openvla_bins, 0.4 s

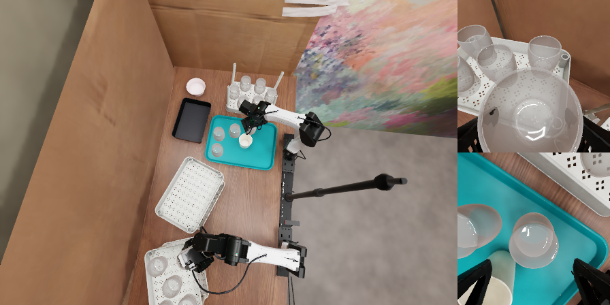R 134 -159 1284, -5 13 99, 92 -37 10, 82. L -156 406 869, -72 51 47, -45 -86 25, 70. Camera 1310, 0 -27 -96

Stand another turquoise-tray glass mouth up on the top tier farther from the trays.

127 129 137 125 129 128 231 110 150 143 127 131 127 148
